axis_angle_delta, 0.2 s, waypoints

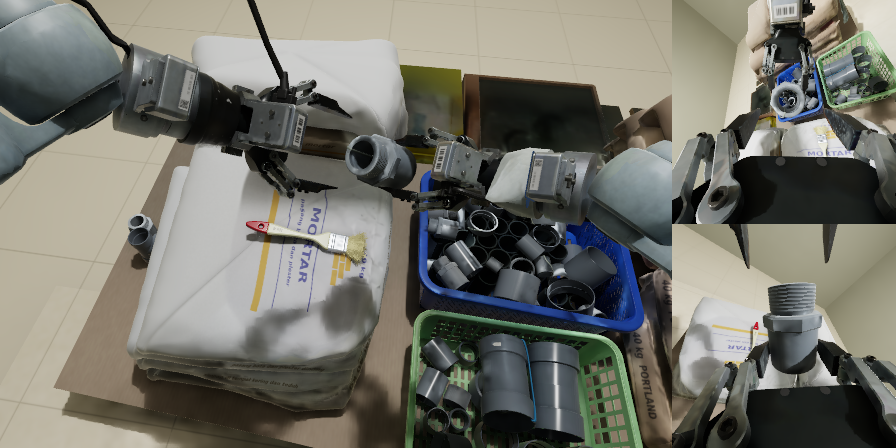R 490 -25 604, 39 82 -42, 81 -8 58, 61. L 449 38 665, 34 -73 -58, -81 9 -58, 86. Camera 110 -5 1036, 53 8 -84, 14 -99 0

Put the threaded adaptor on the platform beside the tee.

right position: 0.0 0.0 0.1; rotation: 0.02 -0.99 0.15 0.2; gripper: 2.0
left position: 1.3 -2.0 -1.4; rotation: -0.39 0.41 0.83 0.1; gripper: 8.6
